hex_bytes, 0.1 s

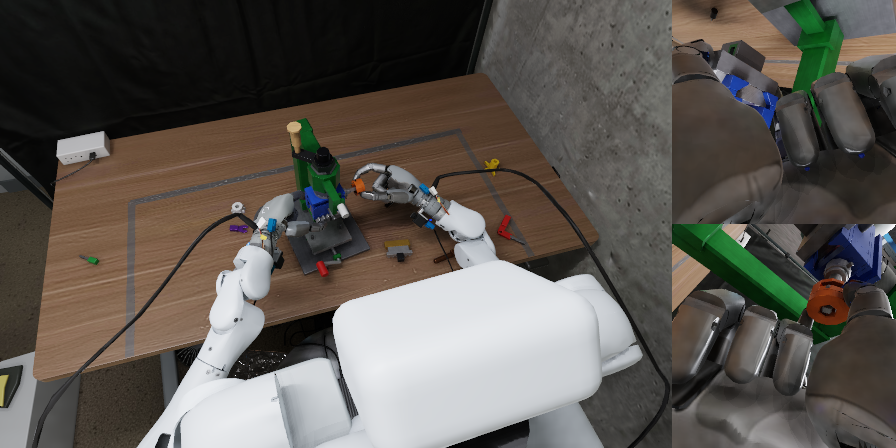R 57 805 618, -93 0 -37, 37 -4 -93, 33, tips -64 -142 233, -61 -187 234, -30 -144 134, -9 -147 131, 10 -154 122. L -51 840 561, 60 75 27, -44 3 90, 56, tips -67 136 225, -68 208 227, -30 153 127, -9 155 124, 10 161 115. Camera 993, 0 84 54, 100 0 0

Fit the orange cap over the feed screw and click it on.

7FF804825800800800FFF800800800800800800800800800800800800800800800800800800800800800DCF800800800800800800800800800800800800800800800
